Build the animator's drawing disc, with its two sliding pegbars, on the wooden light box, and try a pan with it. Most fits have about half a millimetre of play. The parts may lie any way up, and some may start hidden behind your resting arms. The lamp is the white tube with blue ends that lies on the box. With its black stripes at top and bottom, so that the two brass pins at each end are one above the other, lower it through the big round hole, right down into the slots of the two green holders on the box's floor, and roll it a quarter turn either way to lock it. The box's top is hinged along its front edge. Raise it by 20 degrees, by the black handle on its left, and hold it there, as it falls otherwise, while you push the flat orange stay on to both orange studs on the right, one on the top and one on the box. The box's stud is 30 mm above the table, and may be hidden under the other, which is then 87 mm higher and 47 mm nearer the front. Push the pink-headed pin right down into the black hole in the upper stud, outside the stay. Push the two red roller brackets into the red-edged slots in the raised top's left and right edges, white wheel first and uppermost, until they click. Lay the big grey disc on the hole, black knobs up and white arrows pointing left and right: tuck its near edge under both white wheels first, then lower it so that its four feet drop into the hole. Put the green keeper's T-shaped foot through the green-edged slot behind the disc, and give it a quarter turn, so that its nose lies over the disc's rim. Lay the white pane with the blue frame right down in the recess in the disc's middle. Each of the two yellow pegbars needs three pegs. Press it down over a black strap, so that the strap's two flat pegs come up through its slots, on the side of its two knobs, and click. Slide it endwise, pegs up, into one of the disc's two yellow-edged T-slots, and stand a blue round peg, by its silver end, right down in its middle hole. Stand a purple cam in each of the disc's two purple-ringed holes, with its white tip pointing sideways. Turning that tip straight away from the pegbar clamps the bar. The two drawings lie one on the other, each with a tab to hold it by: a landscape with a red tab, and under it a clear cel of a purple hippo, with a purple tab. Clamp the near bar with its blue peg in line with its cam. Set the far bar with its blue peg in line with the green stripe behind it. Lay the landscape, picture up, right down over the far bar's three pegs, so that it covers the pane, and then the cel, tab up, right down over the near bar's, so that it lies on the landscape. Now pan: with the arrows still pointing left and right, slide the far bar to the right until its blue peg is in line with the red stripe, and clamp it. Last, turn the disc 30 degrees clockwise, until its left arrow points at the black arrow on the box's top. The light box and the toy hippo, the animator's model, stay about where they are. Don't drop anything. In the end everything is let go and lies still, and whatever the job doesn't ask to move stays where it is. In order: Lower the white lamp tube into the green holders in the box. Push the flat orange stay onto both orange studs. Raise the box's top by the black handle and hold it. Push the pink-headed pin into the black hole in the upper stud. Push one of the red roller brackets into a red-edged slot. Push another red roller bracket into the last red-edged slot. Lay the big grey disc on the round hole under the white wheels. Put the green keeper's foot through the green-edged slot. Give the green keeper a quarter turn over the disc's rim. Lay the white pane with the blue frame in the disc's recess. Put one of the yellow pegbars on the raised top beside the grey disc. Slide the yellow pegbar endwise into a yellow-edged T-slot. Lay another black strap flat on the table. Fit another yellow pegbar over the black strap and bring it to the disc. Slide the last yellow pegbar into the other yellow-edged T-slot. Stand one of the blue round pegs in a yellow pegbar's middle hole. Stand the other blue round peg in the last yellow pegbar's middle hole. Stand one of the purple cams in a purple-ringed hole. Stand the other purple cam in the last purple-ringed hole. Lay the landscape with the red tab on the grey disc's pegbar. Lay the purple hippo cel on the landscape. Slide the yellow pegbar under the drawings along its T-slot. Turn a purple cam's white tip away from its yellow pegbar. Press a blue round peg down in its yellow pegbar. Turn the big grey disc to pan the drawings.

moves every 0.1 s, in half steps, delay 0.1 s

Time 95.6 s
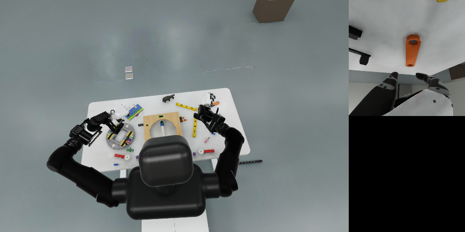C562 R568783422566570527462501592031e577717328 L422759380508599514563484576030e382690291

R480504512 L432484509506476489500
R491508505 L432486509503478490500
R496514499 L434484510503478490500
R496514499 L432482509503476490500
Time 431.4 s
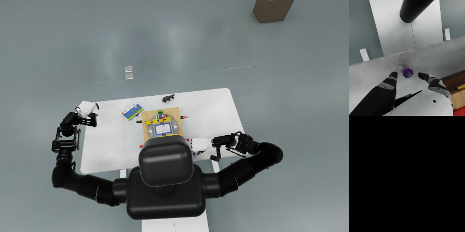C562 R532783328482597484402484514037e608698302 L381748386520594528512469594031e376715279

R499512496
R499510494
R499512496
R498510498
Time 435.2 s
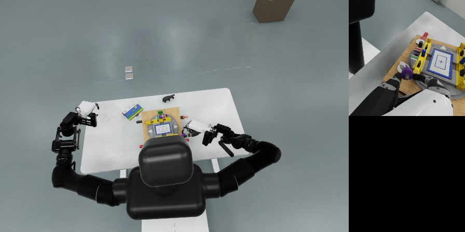C562 R513752349424556468445470578016e607700304 L381748386520594528512469594031e376715279

R475480521477512525490
R475482519475510525490
R475480519475510525490e496540503
R475480519475508525490e496544501
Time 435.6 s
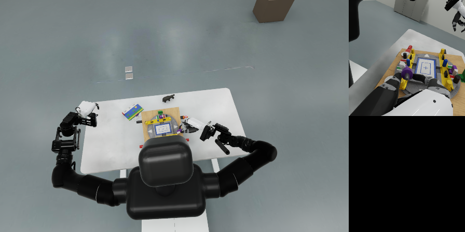C562 R508746354412535468458474587016e605705306 L381748386520594528512469594031e376715279

R480492516471510524490
R478486517474508527490
R476482517474506527490
R475482519474504527490
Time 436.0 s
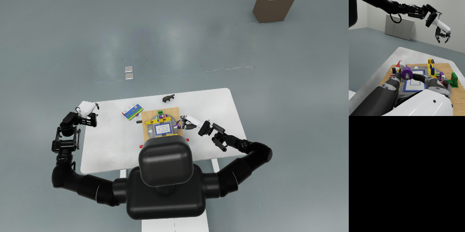C562 R505741359405511470468484594016e604712307 L381748386520594528512469594031e376715279

R475480519474504527490e486550500
R475480519474504527490e484554498
R476494513470504526490
R483496506484502516490
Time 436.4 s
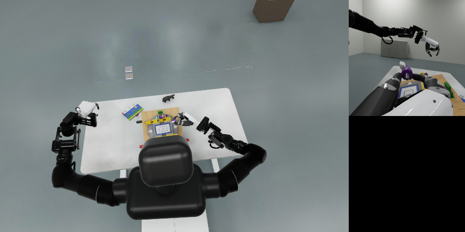C562 R501736364404487474474496596016e601720308 L381748386520594528512469594031e376715279

R492500499495500505490
hold
hold
hold
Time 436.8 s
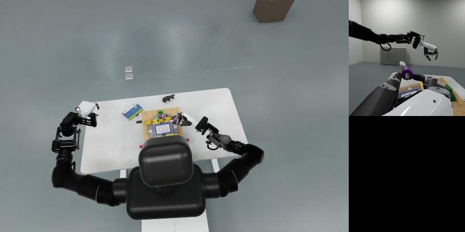C562 R499736365405482475475499597016e600723308 L381748386520594528512469594031e376715278

L527496491503502494485
L556492485504506486485
L544496486504506488495
L542496485504504488500
L555492481504506484500
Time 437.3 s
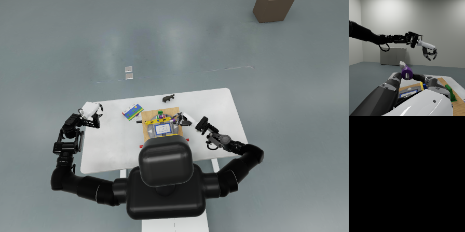C562 R499736365405481475475499597016e600723308 L390746384529591530512465593017e375716275

L565490478504508482500
L536496487501504490500
L538498487501504490500
L556492485504506484500
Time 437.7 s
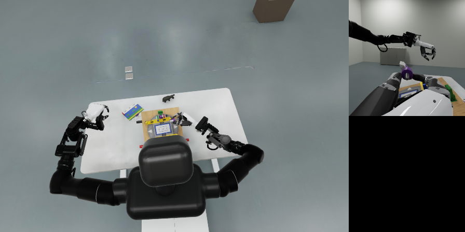C562 R499736365405481475475499597016e600723308 L401744381539587531512462592017e375717272

L569492481504508482500
L540498487501506490500
L542496487501506490500
L559490483504506484500
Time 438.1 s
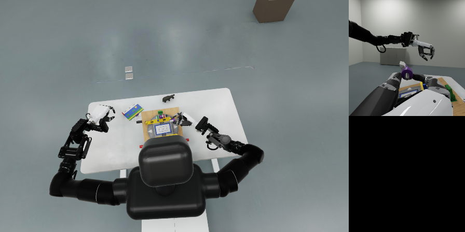C562 R499736365405481475475499597016e600723308 L411743378549581531512458590017e375718270

L571492481507508481500
L540498487504504488500
L542498487502504488500
L558490485504506484500
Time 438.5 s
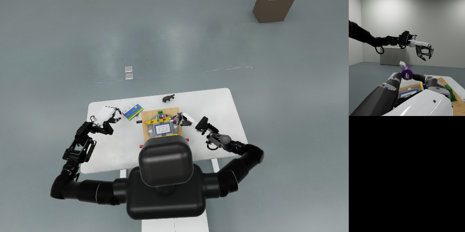C562 R499736365405481475475499597016e600723308 L422741375558575532511454588017e376721268

L571490479505510480500
L542496487502506488500e508526497
L542496489502504488500e510530499
L558490485504506484500
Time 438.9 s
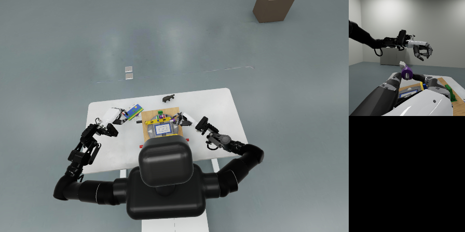C562 R499736365405481475475499597016e600723308 L432739372567568530510451587017e377726268

L571490479505508480500
L544496488502506488500
L544496488502506488500
L559490483504506482500
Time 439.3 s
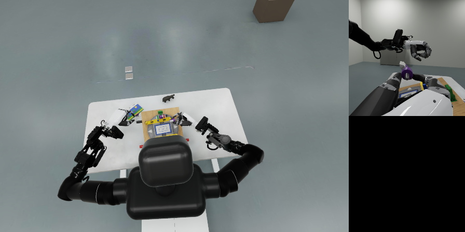C562 R499736365405481475475499597016e600723308 L443737369575560529509448585017e379731268

L573490479505508480500
L544496488502506488500
L544494488504506488500
L558488485504506482500
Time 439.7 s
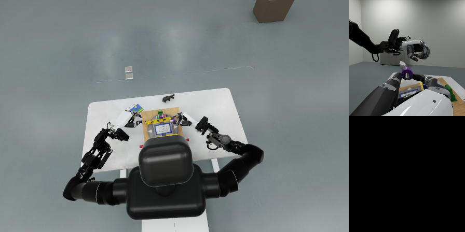C562 R499736365405481475475499597016e600723308 L454735366582551527507445583017e382737269

L571488479505508480500
L544492488504504488500
L544494488502506488500
L559490483504506482500
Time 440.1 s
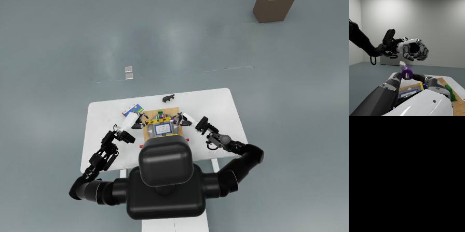C562 R499736365405481475475499597016e600723308 L464733363588541525504442581017e387743271

L571486479505508480500
L544492488502506488500
L544492490504506486500
L556490485506506483500
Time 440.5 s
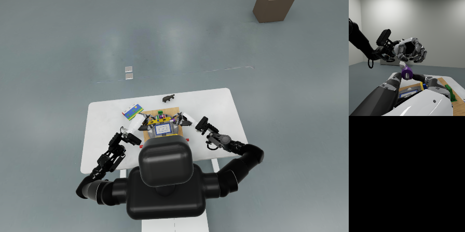C562 R499736365405481475475499597016e600723308 L475731360592531522501440580017e392749272

L563490482502508482500
L534494490501504490500
L527496497501502494500
L531498498501502492500
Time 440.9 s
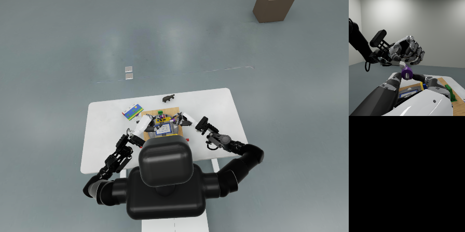C562 R499736365405481475475499597016e600723308 L484730358596522519499438578017e398754274

L533496496503504492500e532520504
L527498495503504494500
L518502502
L513506508
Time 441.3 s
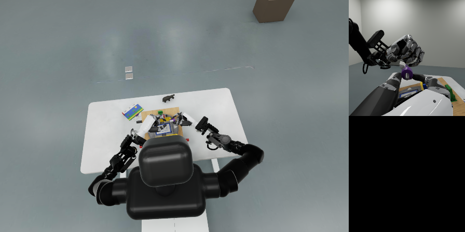C562 R499736365405481475475499597016e600723308 L490729357597518517498437577017e403757275

L511506509
L511506509
L509506509
L509506509
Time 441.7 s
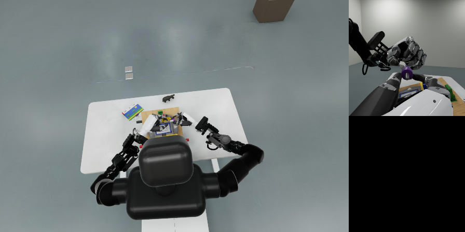C562 R499736365405481475475499597016e600723308 L492731359597517517498437577017e405757277

L505502505
hold
hold
hold
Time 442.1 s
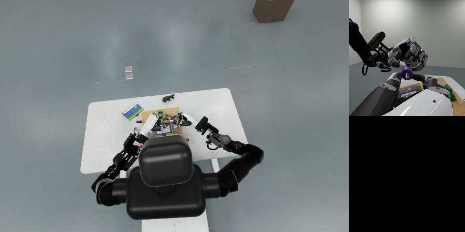C562 R499736365405481475475499597016e600723308 L493731360597517517498437577017e406758278

L505502505
L509506507
L507506507
L507504507
L509506507
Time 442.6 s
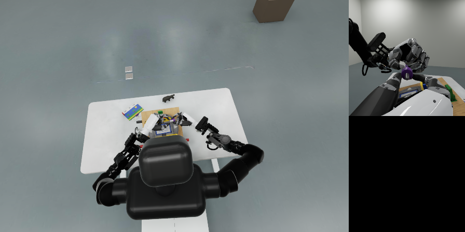C562 R499736365405481475475499597016e600723308 L494732361597517517497437577017e407758279

L509506507
L509504507
L509504507
L507504507498500500500
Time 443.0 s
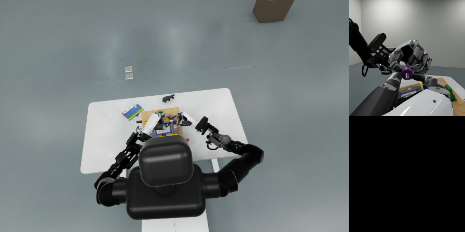C562 R499736365405481475475499597016e600723308 L496733363597517517497437577016e409758280

L503504504
hold
hold
hold
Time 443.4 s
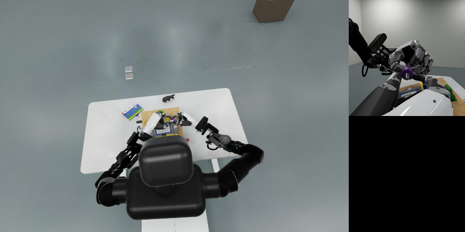C562 R499736365405481475475499597016e600723308 L497733363597517517497437578016e410758281

hold
L500500500500500502485
L500500500500500502485
hold
hold
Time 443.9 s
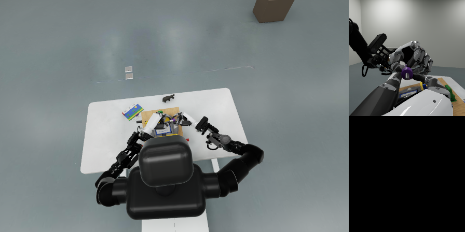C562 R499736365405481475475499597016e600723308 L497734363597518517498437578007e410758281

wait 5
R500502500500500500524
R500502500500500500524
R500500500500500500515
R500498500502498500505
Re501516490
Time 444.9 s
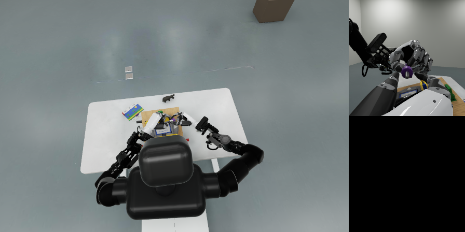C562 R499736365405481475475499597030e600723308 L497733363597518517498437578007e409758281

Re502518488
R518514500
R535508507
R558508520503504490496
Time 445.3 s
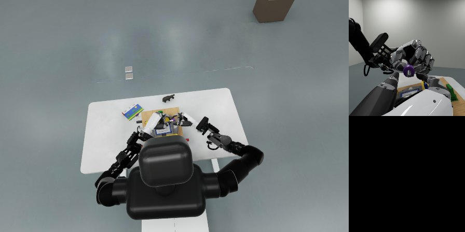C562 R501737365405481474473499596031e600724307 L497733363597518517498437578007e409758281

R570508523506506483500
R552502519508504487500e520496472
R558500532511508479500e520492472
R564518522508506471500
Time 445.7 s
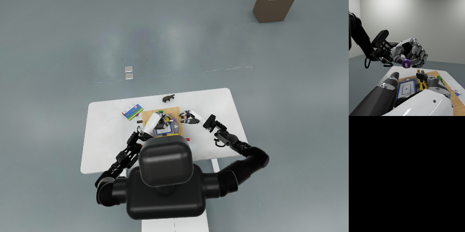C562 R511737368404490475475497597031e604720303 L497733363597518517498437578007e409758281

R552508521509506477500
R552502523511506477500 L499506494509506509497
R561502524514506470500 L496510487516512520497
R552500523511504477500 L495510493512508518497
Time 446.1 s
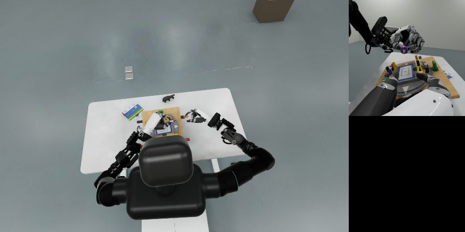C562 R521740371403508479478496597031e608715300 L497734362596522515503434575007e408757281

R552498523511504477500e510486483 L495510493514508518497
R561502524512506469500e512484481 L496512487517512524497
R552508519507506477500 L495510493512508518497
R554508519509506477500 L495508493514510518497
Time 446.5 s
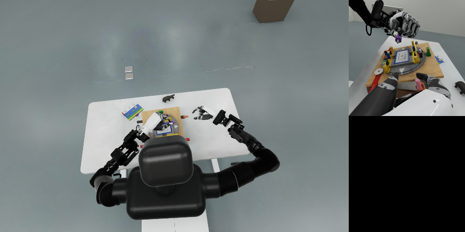C562 R531740375405526483480492598031e610710297 L496736360593533512517428567007e403753284

R563506524512506471500 L495512489517512524497
R552500523509506477500 L495508493512508518497
R552498523511506477500 L497508492512510518497
R563504524512506469500 L496512487517512524497
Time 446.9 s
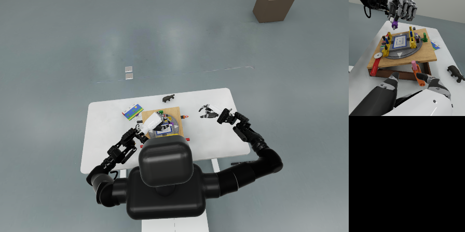C562 R541742379410542488482489598031e611706295 L495738358589545509531425558006e400750286

R550500521509504477500 L495508493514508518497
R550498523509504477500 L495508491512510518497
R563504526512506469500 L495510489517512522497
R552498523511506477500 L495508495514508518497
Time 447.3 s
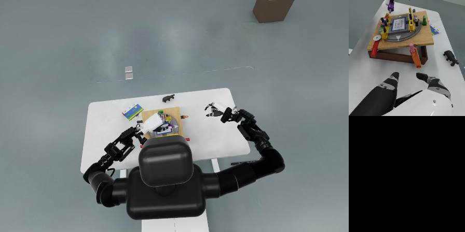C562 R551743383419558493482486597031e612703294 L495740356582556508546425547006e397746289

R552498523511506477500 L495508493512510518497
R563504526512508471500 L495512489515512524497
R552498523509506479500 L495508493512508518497
R552498523509506477500 L497502494509506511497
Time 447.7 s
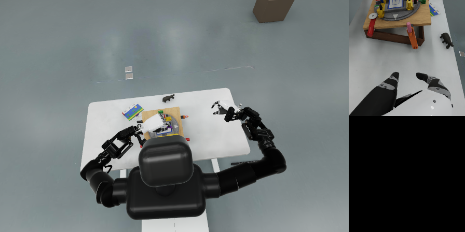C562 R561744386429571501483482597031e612701293 L494742354574566509560428536006e395742292

R563502526512506469500 L497504492509506511497
R552498523511506477500e503504494 L499504494507504507497
R552496523511508479500e503506494 L499504496505504507497
R566514521510508471500 L499504494505506509497e491480509
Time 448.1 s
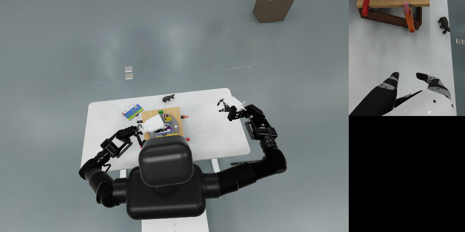C562 R570744391442581508482477596031e612700293 L494743353570570511565430530006e393739293

R552506519507506479500 L499502496503504506497
R548498520509506481500 L498500500503502504497
R552500523511506475500
R552500521509508477500 L500500498502502502497
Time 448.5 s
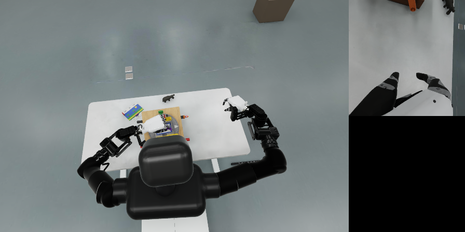C562 R580747394456588515481475595030e612700293 L494743352568573511568432527006e392737294

R534496515506506487500
R529496512506504489500
R530496514506504487500 Le494486503
R530496514506506489500 Le491484505
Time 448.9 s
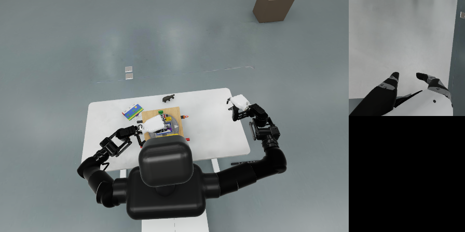C562 R586748396465592519480473594030e612700293 L494743352568573511569432526006e392737294

R526496514505506491500
R523498509503504490500
R521496509503504492500 L500500498502500502497
R519496510505504495500
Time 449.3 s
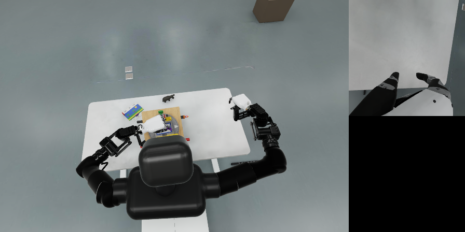C562 R590748397471593521480472594030e612699293 L494743352567573511569433525006e392735294

R519498510505504493500
R519500509503504492500
R515498506501502494500
R511496506
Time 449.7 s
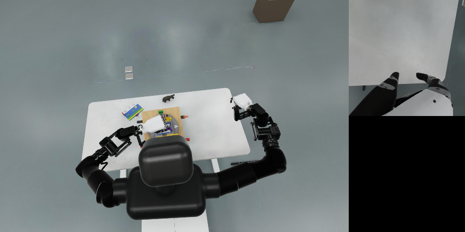C562 R592748398474594523479471593030e612699293 L494743352567574511570433525006e391735295

R507496505
R507498505
R507498505
R506500501
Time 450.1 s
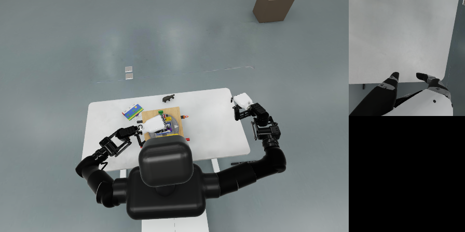C562 R592748399475594524479471593030e612700294 L494743352566574511570433525006e391735295

hold
hold
hold
hold
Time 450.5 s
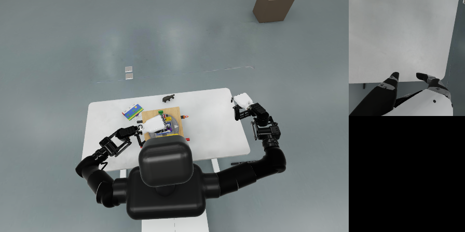C562 R593748399476594524480471594030e612700294 L494743352566574511570433525006e391734295

L497506496507510511497
L495510491513520522497
L493512493515522526497
L493510493515522526497
L493510493517522526497e498442532
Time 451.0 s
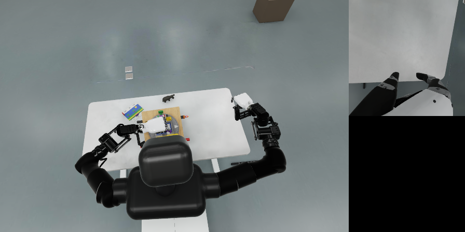C562 R593748399476594524480471594030e612700293 L493746349557582509581443509006e392729299

L493510493517522526497e500436534
L491510493517522528497
L493508493517522528497
L497508492517524526497
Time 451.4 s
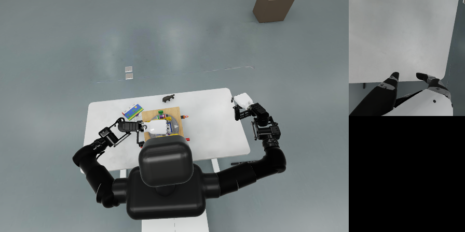C562 R593748399476594524480471594030e612700293 L491748347541590511591460489006e392719305

L497508492517524526497e514426530
L495510491517524526497
L493506495519522527497
L493506493517522528497
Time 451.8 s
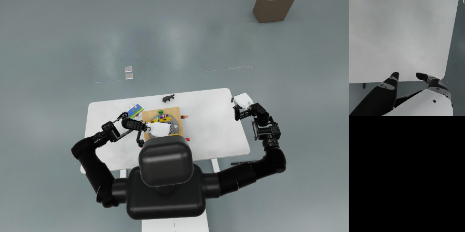C562 R593748399476594524480471594030e612700293 L490751344526595516593479469006e396705310

L495506491517524528497e538410517
L497506494519524527497
L497508492519524527497
L497510490517524528497e552428507
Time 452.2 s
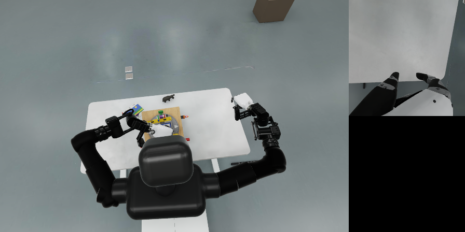C562 R593748399476594524480471594030e612700293 L489754342511597524588502453006e403689313

L498508488517524528497e556430503
L497506490517524526497
L498510488517526526497
L497516490515524524497
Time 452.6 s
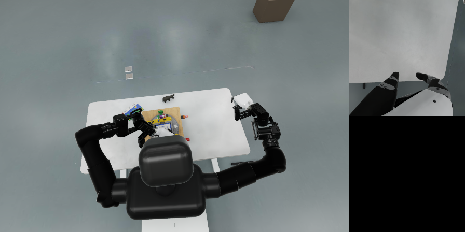C562 R593748399476594524480471594030e612700293 L487756340497594534577524441006e412677314

L497520492513520524497
L498520498506512513497e543472497
L500518502503504504497e533478496
L499514508
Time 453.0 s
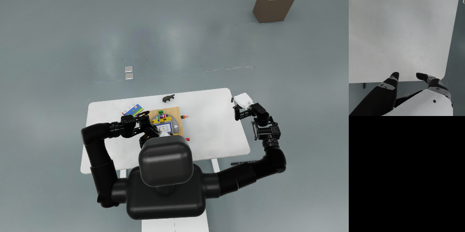C562 R593748399476594524480471594030e612700293 L487760338491591541567536435006e420672314

L499514504
L499514504
L499516506e529484498
L499510504e535476492
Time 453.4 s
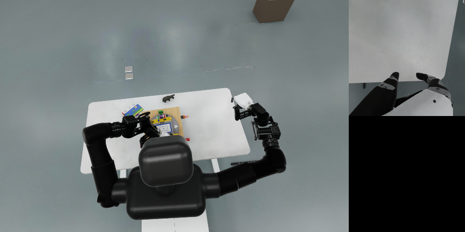C562 R593748399476594524480471594030e612700293 L487762339491591541567536435006e423671314

L497502506
hold
hold
hold
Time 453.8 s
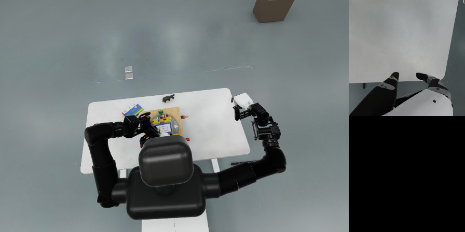C562 R593748399476594524480471594030e612700293 L486763340490590542566537435006e426668313

hold
L506500503
L508500503
L506506503
L501512504e520496501
L499516506e522496501
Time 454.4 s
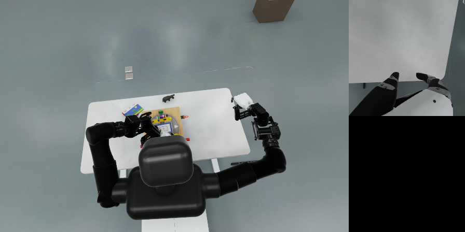C562 R593748399476594524480471594030e612700293 L487764340490590542567537435006e428669314

L497514506
L499512504
L497514506
L497510506
